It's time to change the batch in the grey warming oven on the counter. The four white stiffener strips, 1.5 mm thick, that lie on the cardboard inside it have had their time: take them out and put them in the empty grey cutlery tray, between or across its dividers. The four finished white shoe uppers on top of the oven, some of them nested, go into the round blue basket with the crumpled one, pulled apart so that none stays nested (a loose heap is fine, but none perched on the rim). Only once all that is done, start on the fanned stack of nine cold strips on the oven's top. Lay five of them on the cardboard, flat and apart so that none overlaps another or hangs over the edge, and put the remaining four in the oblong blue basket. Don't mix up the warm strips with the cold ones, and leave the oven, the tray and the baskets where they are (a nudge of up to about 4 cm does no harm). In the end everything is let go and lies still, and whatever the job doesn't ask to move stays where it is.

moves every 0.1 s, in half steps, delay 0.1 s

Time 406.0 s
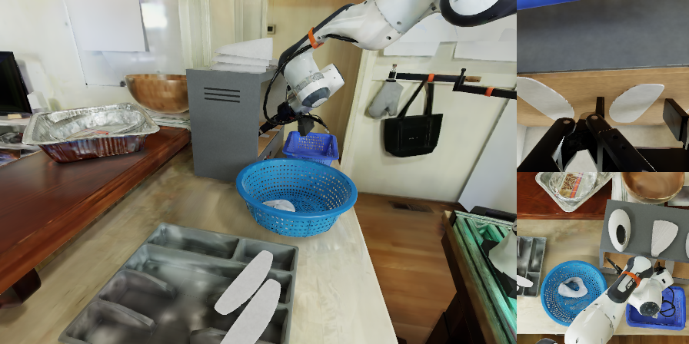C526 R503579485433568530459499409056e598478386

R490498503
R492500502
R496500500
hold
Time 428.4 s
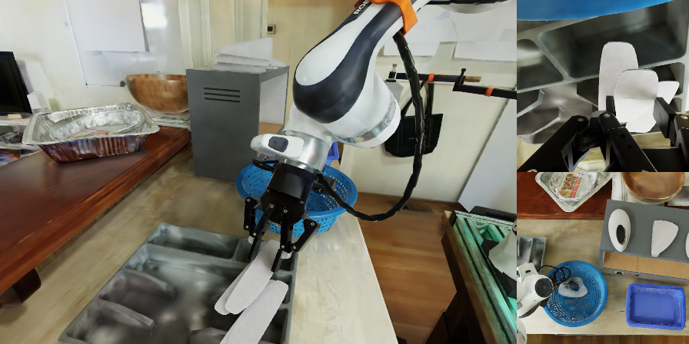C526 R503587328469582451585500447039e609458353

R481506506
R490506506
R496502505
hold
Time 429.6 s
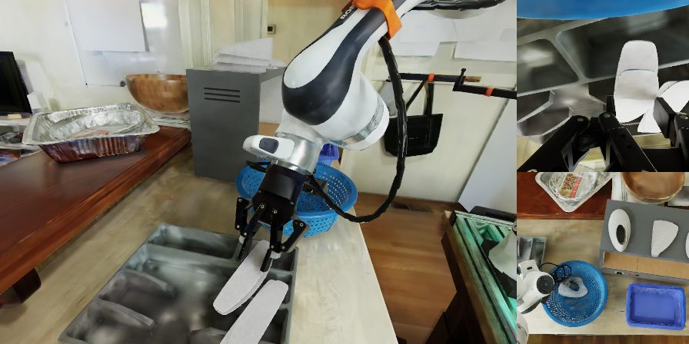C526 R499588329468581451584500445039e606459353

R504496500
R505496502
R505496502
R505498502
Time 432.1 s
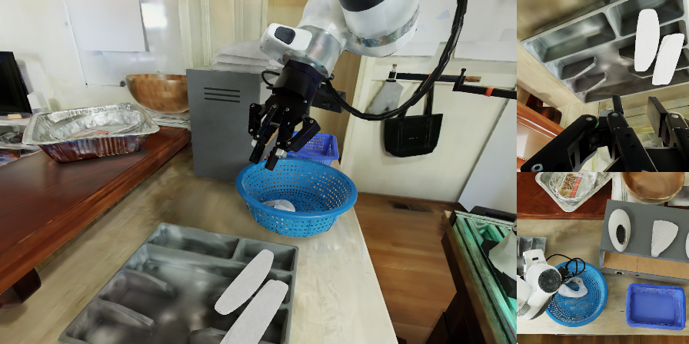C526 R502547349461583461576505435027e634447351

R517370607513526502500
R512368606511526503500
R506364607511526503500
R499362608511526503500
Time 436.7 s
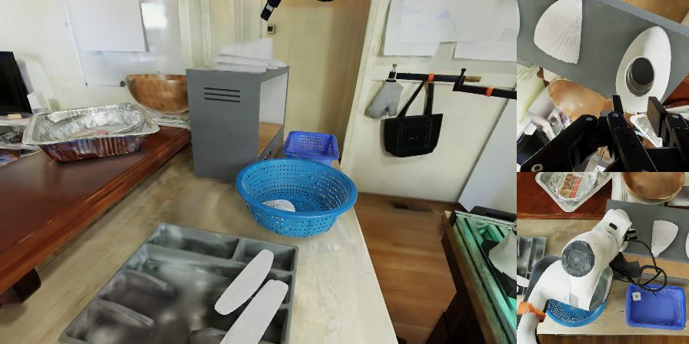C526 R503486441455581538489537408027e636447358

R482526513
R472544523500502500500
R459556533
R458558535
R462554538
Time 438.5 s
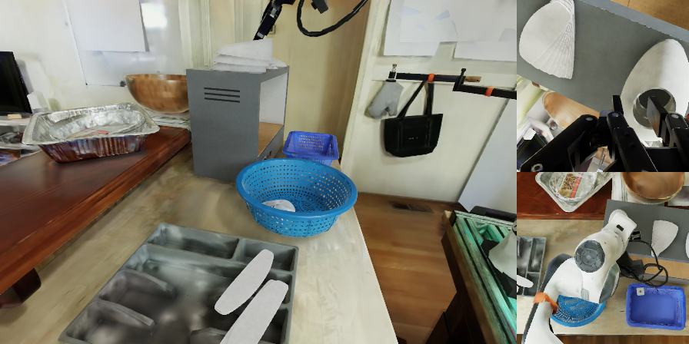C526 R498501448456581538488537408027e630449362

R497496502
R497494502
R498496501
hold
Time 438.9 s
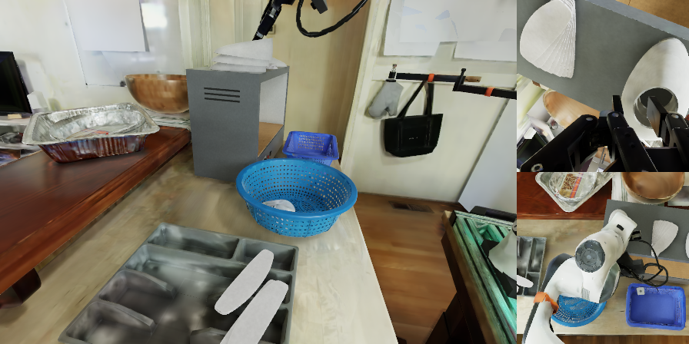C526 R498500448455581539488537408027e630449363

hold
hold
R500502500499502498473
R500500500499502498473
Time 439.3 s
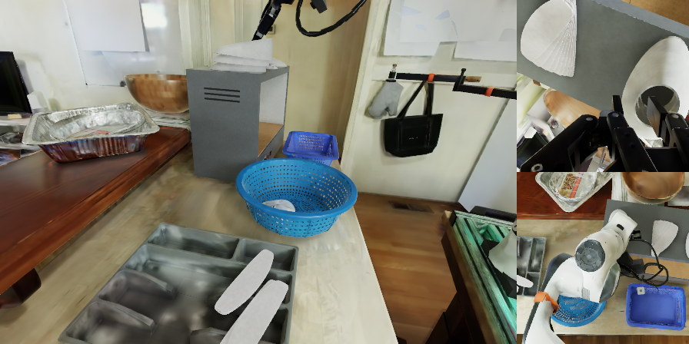C526 R497500448455581539488537408026e630450363

R502500499499502498476
R501500497499500498485
R502500496499500498494
R502500496
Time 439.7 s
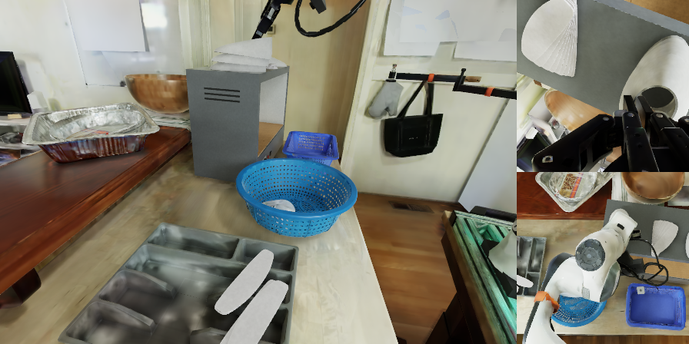C526 R497500448455580539487537408005e629450363

R502500496
hold
hold
hold
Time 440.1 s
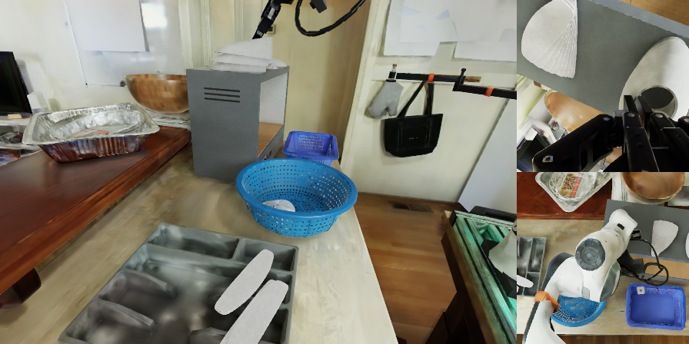C526 R497500448456581539487537408004e629450363

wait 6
R502478499
R502458499
R505418497
R509386492
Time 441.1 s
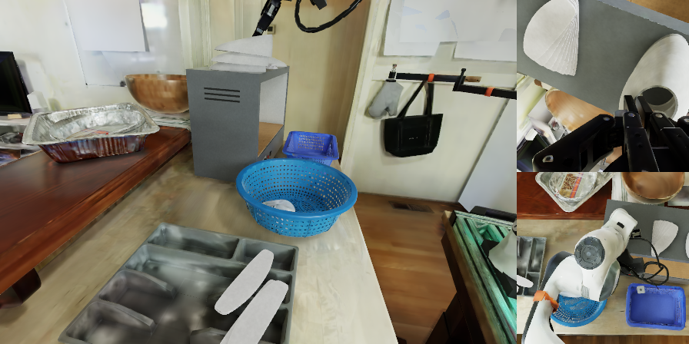C526 R497497448456581539487537408004e630450362

R541398463497508499496
R569426435494518497496
R604470404490528494496
R627502384490534494496
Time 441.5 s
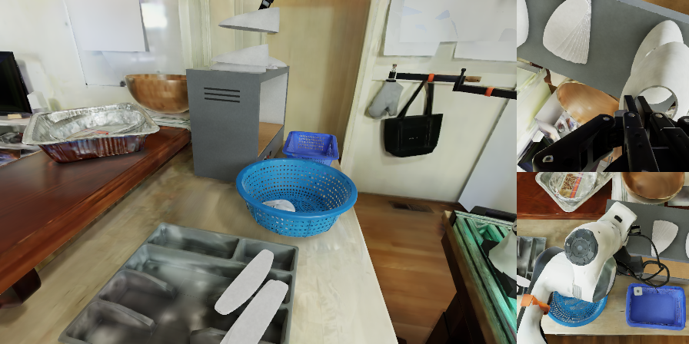C526 R502483444459582540482536408004e634448359

R639544373489538493496
R646572369489540493496
R632608377489544493496
R619634386491548492496
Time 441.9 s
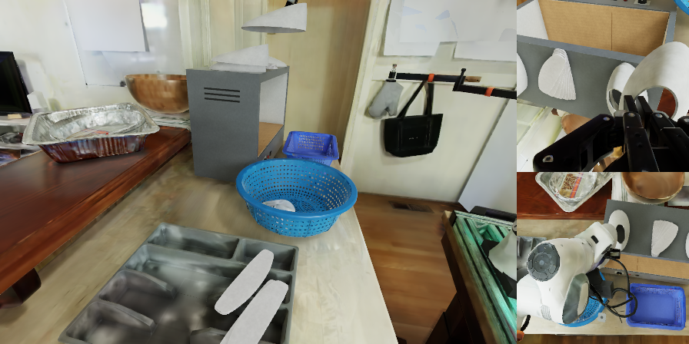C526 R519486426471586541466531411004e646445350

R596658402491548492496
R579672416491546492496
R565678428492544493496
R557680435492544493496
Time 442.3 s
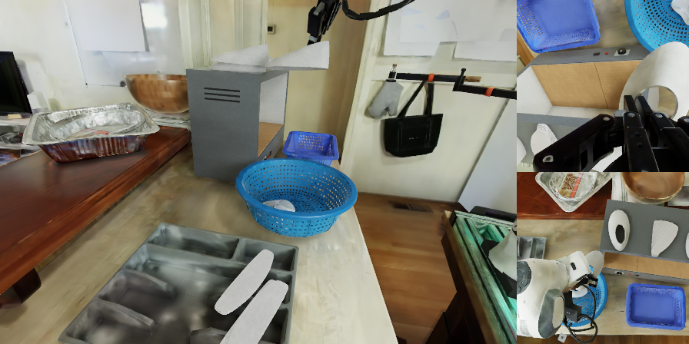C526 R531508411485590541447528420004e654445343

R551678439492544493496
R542676444493542495496
R531674453492540498496
R521672460492540498496
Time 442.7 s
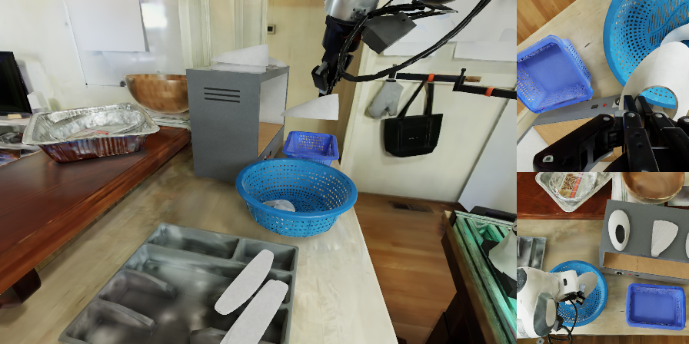C526 R539534400500593538432528432004e651445342

R514662472495528498496
R507652480497518502496
R502648487498508504496
R501644490
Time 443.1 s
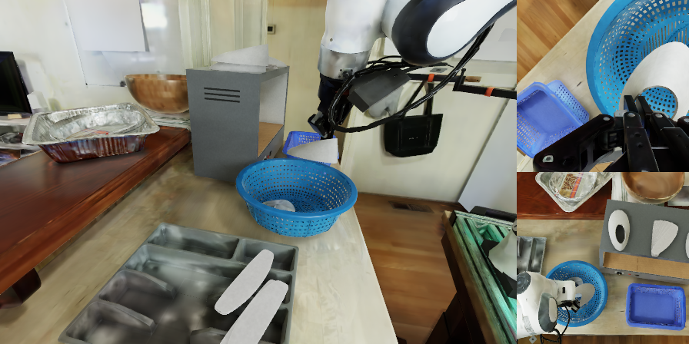C526 R542557395508593535423528442004e643446346

R501640493
R500636496
R497618495
R495602496
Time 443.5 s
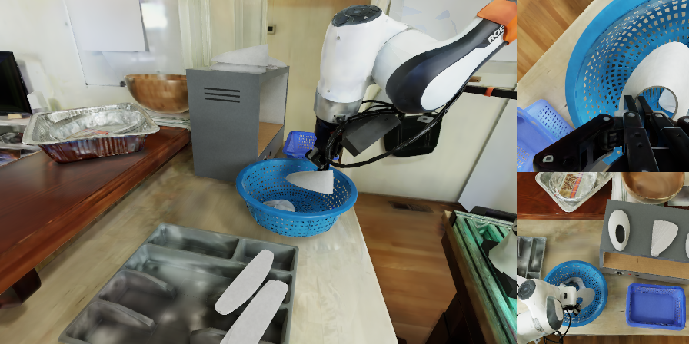C526 R543576394508593535423529443004e634447352

R495572496496500505496
R495550496496500505496
R494528497497500506496
R495514498498500505496
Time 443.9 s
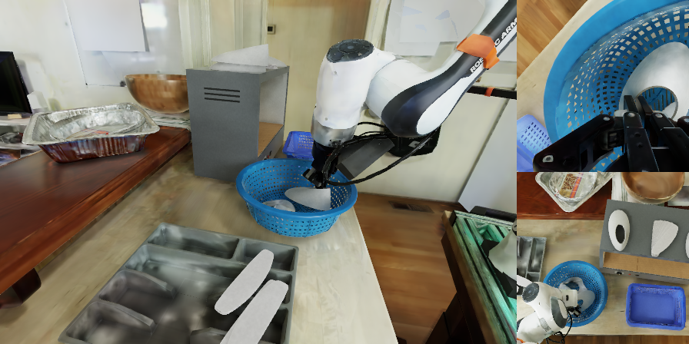C526 R543586394509593535423529443004e628449357

R495508498
R495508498
R495508498
R495508498
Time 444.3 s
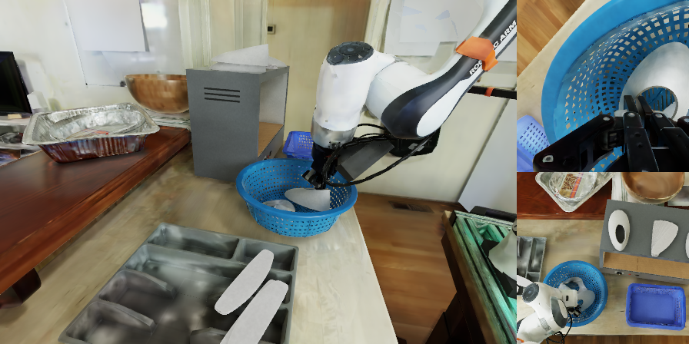C526 R543586394508593535423528443004e627450357

R497508499
R499508498
R502506499
R503504498
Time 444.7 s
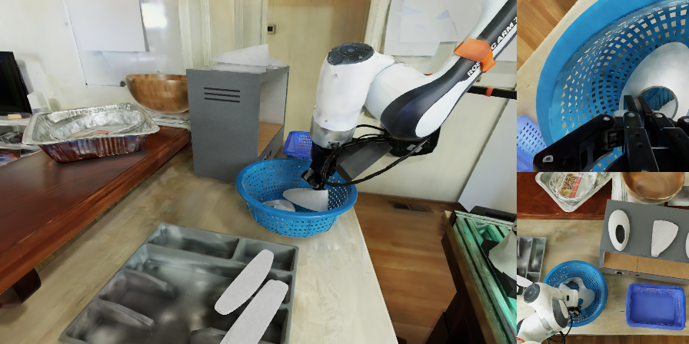C526 R542587394507594535422527443004e627450358

R505502497
R503500498
R502498496
hold
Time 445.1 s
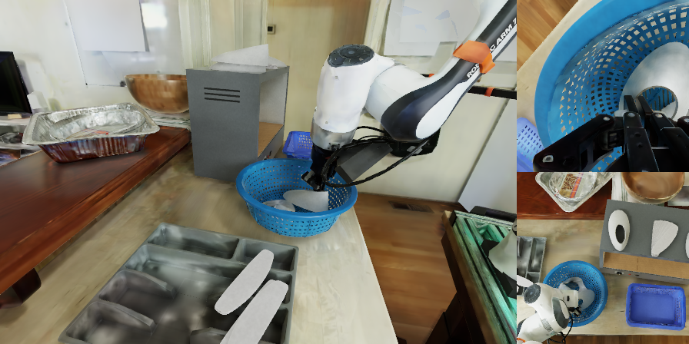C526 R542588394507594534422526443004e626450358

hold
R503496501
R501496502
R501496502
R501496502
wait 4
R503498501500500500523
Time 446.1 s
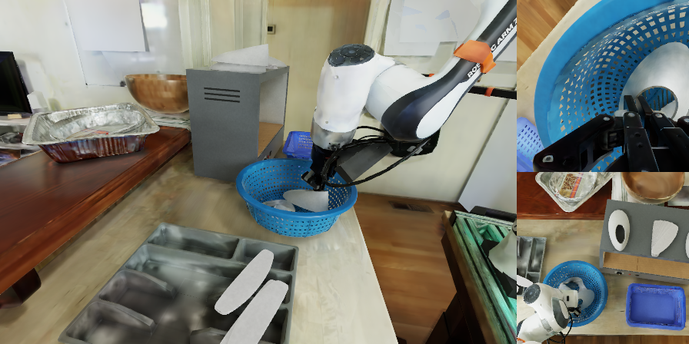C526 R542588394506594534422526443004e627450358

R503500501500500500523
R502500499500500500521
R502500499499500498512
hold
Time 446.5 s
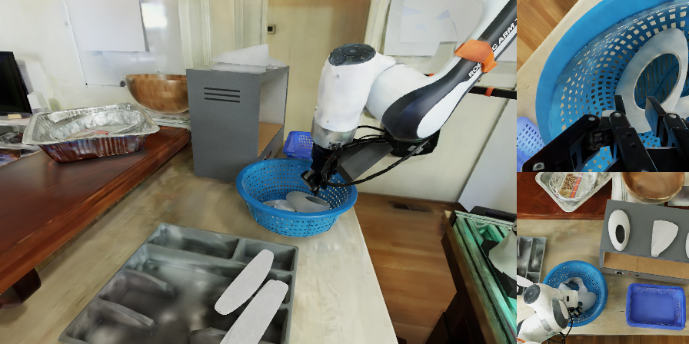C526 R542587394506594534422526443025e627450358

hold
hold
R501480497
R500460496
R501408493
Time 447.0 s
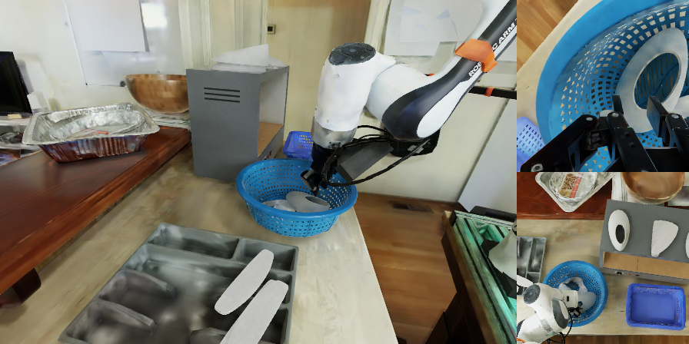C526 R542587394506594534422526443027e628449357

R501362490
R494324494
R489306497
R477306513505482502500
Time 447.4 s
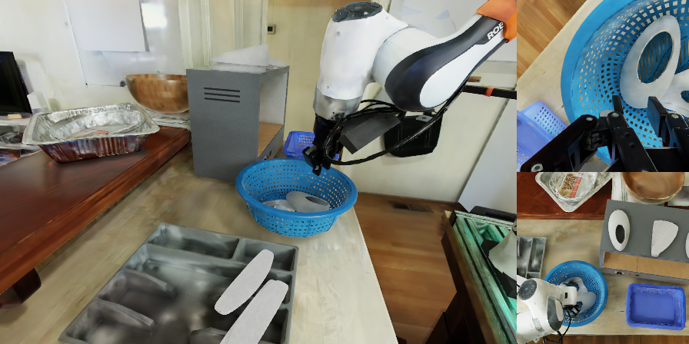C526 R542569394506594534421526444027e637447350

R466314526506466503500
R455328546507456505500
R449340561507454505500
R443346569508452502500
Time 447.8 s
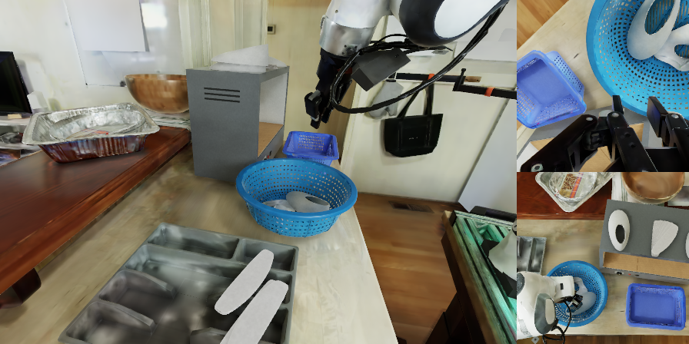C526 R536541399497592540429526434027e649445342

R436350573508450502500
R430350575508450502500
R425350575509448504500
R419354580508444507500
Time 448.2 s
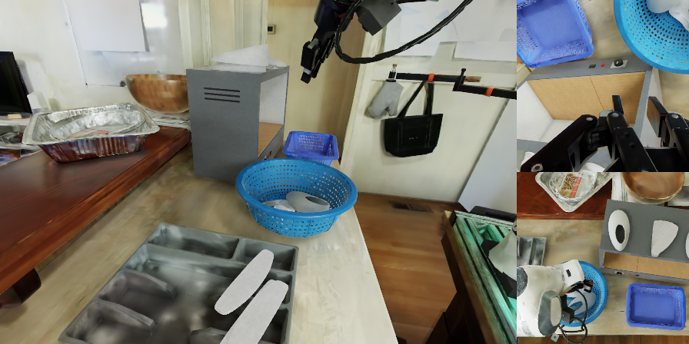C526 R529517410484588544446530421027e652445342

R410360585509440508500
R397382598509444508500
R387404608510448506500
R381448607507456505500
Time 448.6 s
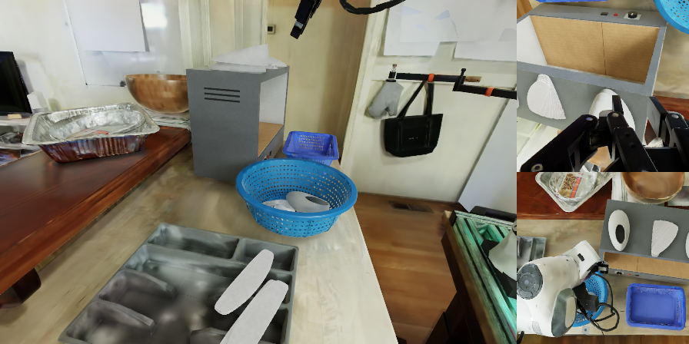C526 R520494423468584544467533412027e651445346

R377480604506462503500
R391504587506468503500
R404512573504474502500
R427512550503482501500
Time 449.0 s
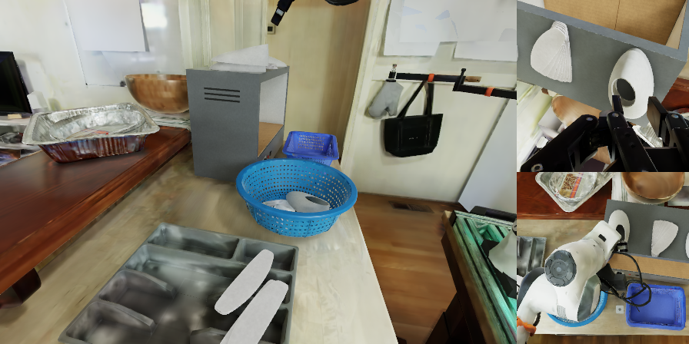C526 R509489436459582541481536409027e642446353

R444506534503486501500
R459500521501490502500
R467500514501492502500
R472500511
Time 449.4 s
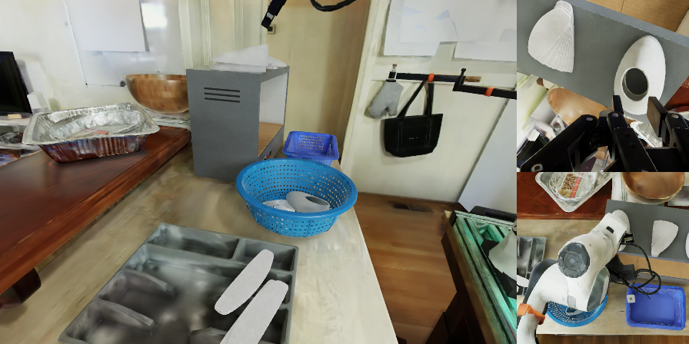C526 R504490440457581539486537408027e637447357

R475504512
R476506511
R476506511
R478506510
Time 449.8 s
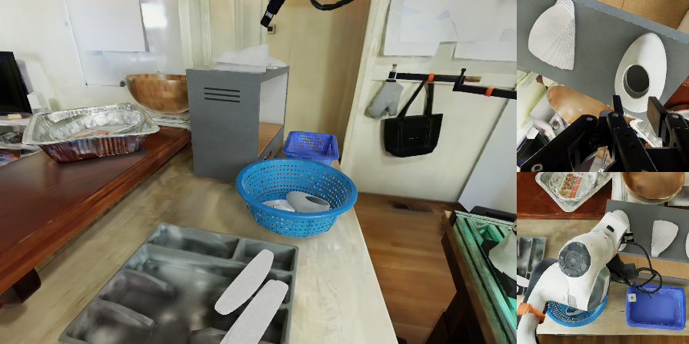C526 R503490440456581539487537408027e636447358

R483504507
R490502503
R496498500
hold
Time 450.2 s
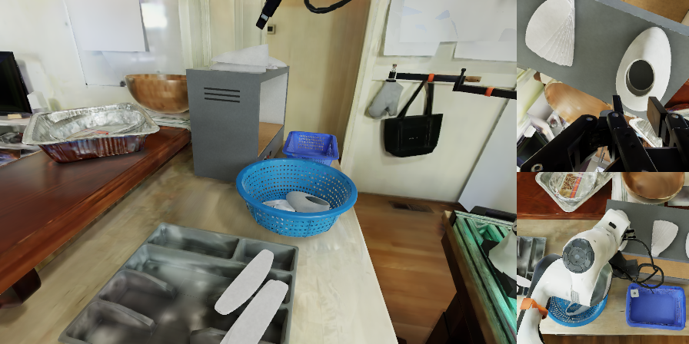C526 R500491442455581538488537408027e634448359

R503496498
R505500497
R505502497
R505502497
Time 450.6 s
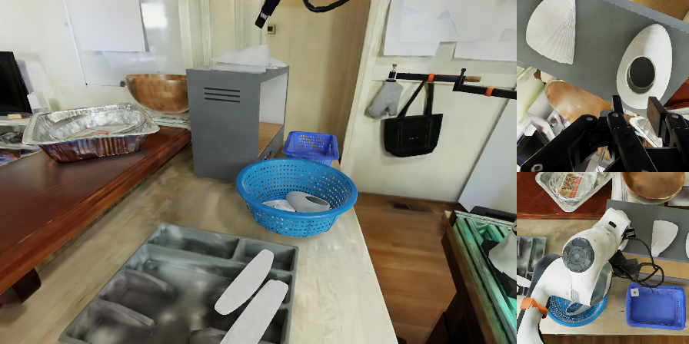C526 R500490442455581538488537408027e634448359

R505502497
R505502497
R505502497
R505502497
R505502497
R505502497
R505502497
R505502497
R505500497
R505500497
R503500498
R494512506
R485526513
R472542523500496500500
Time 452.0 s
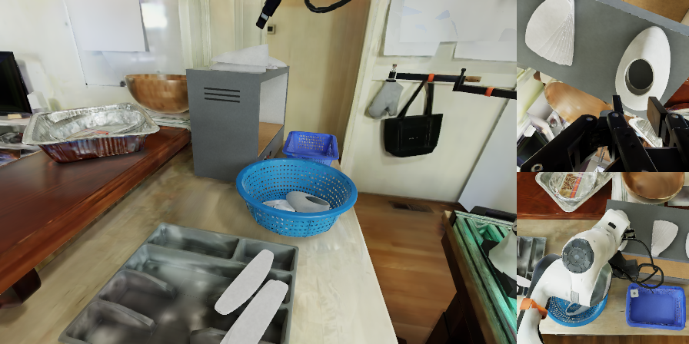C526 R500491441456581538488537408027e634448359

R459556533
R456558539501494502500
R458556540502494503500
R468546537
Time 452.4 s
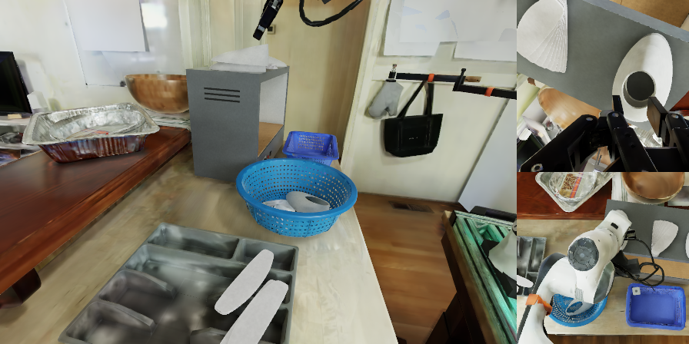C526 R498498443456582537490536407027e631449361

R477538532
R483526526
R486516520
R487508517
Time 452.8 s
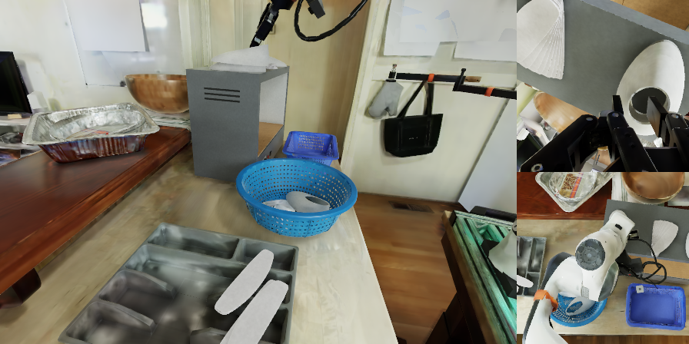C526 R496504446455582536491536407027e628450363

R487504514
R486504512
R486504512
R486504512
R488504511
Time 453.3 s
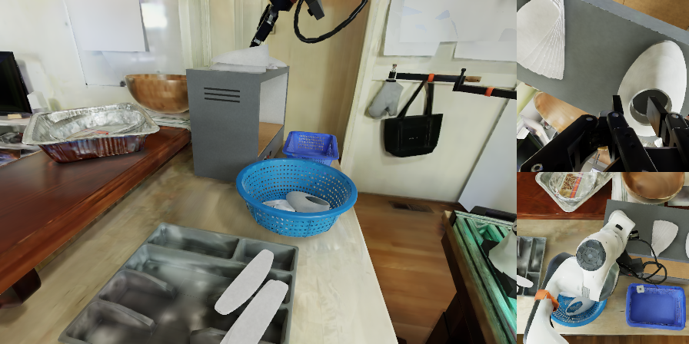C526 R496504447455581537491537407027e628450363

R492502509
R492500507
R494496501
R495496498
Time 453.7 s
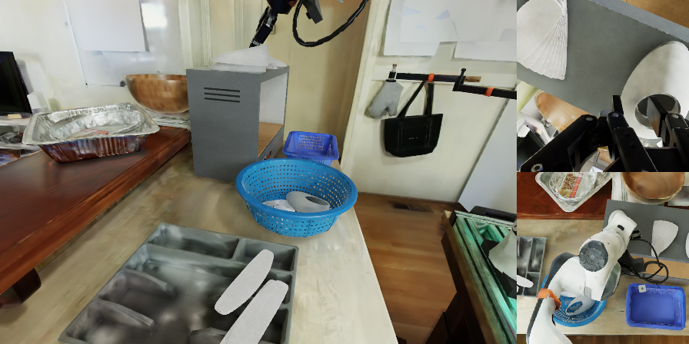C526 R495505448454581537491537408027e627450364

R495494498
R496496500
hold
hold
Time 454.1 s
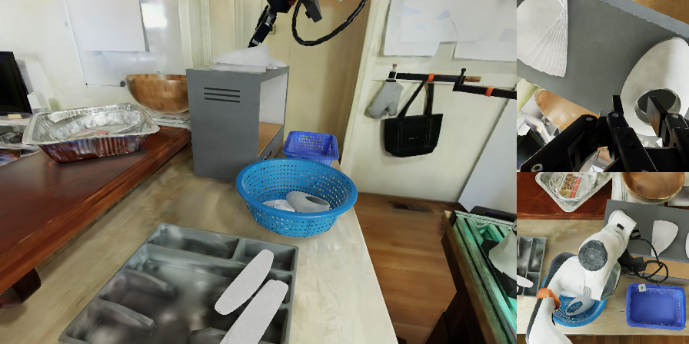C526 R495505448454580537491537408027e627451364

hold
hold
hold
R503500498499500498473
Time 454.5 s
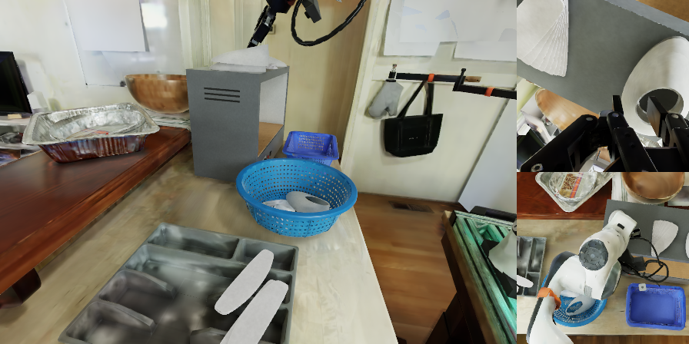C526 R494505449454580537491537408027e627451364

R503500498499500498473
R503500498499500498476
R503500498499500498486
R503500498499500498494
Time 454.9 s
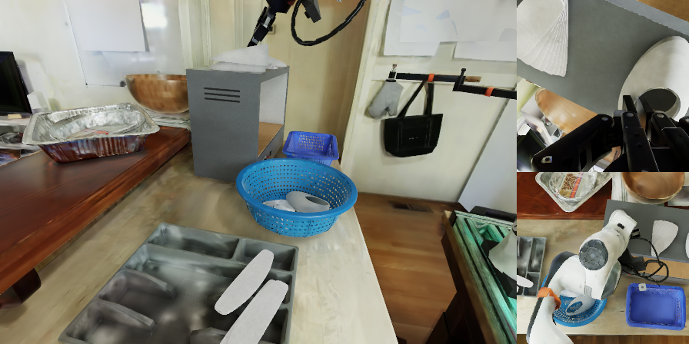C526 R494505448454580537491537408006e627451364

R502500499499500498495
R502500499500500500495
hold
hold
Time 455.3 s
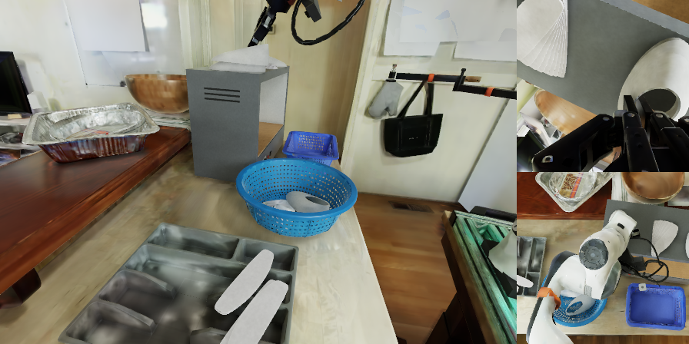C526 R494505448454581537491537407005e627451364

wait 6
R500480500
R500460500
R502420496
R507390492
R528396461499498494496
R548418431498494492496
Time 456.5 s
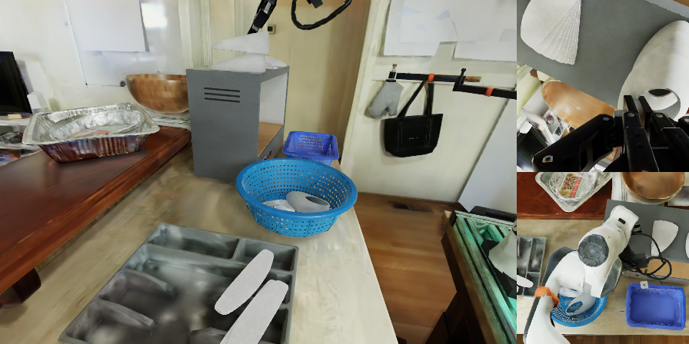C526 R494495448453580537491537408005e628450363

R573462394496488489496
R593496369495486487496
R608540354494484485496
R615568350496484484496
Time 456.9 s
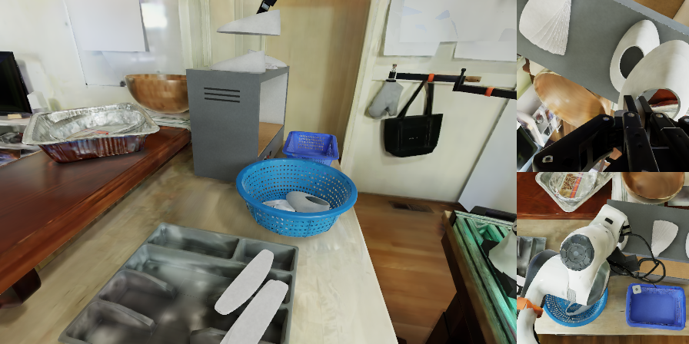C526 R501487435455583533498536407005e636447357

R612598358495484482496
R607618368495484482496
R596636381496484484496
R582644394495482487496
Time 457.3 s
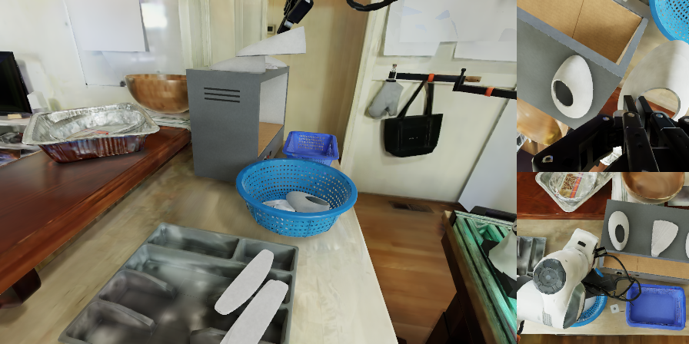C526 R514500415461588527509533406005e649445349

R571650402497482490496
R563650409498484492496
R558650412498484492496
R555650414496484493496
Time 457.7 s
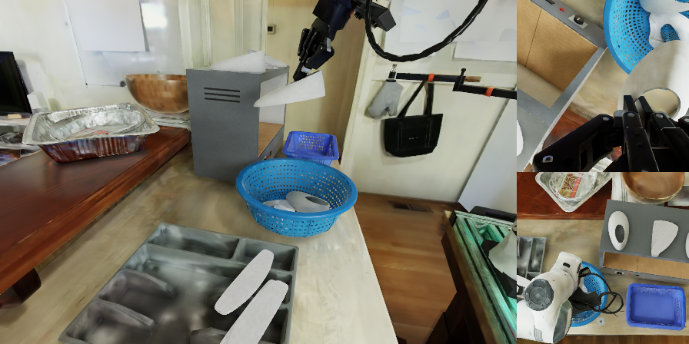C526 R523523400467592521520529406005e655445345

R547642425497484495496
R541636438497486495496
R530628451499490498496
R519624461498494501496
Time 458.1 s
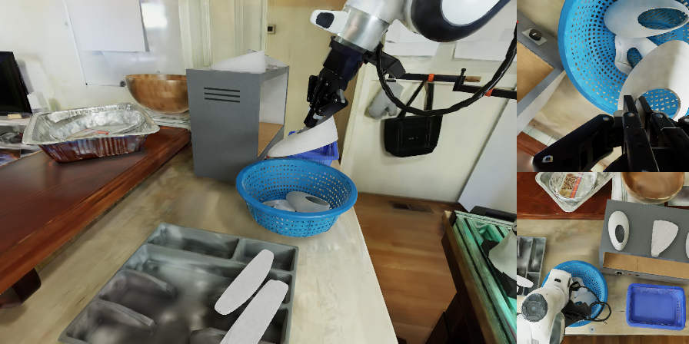C526 R530545389471594517529526408005e655445345

R510626473
R505628481
R500624491
R495620496
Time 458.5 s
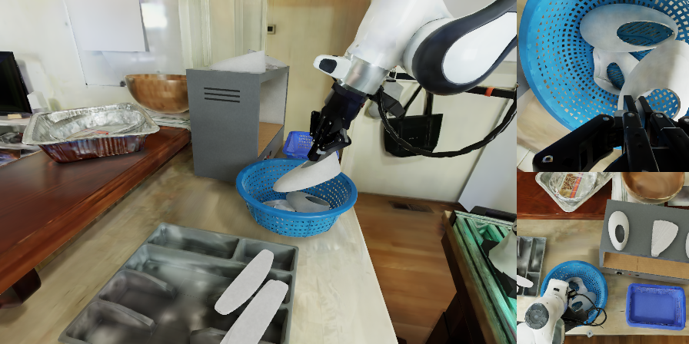C526 R533564385471595515532525409005e648445347

R493600499
R492584498
R492556498500504504496
R491536496500504504496
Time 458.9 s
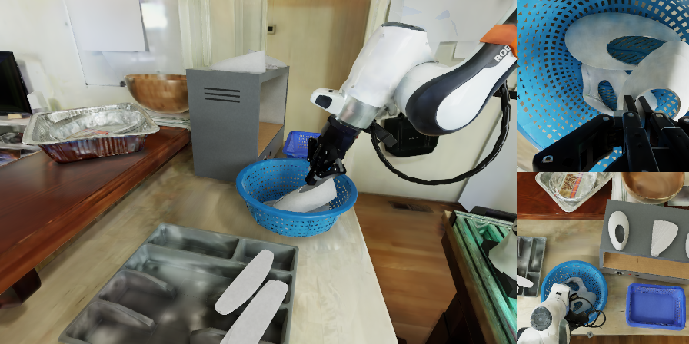C526 R533578385471594516533526409005e638446352

R493520495
R491508496498504505496
R491502496
R492502498
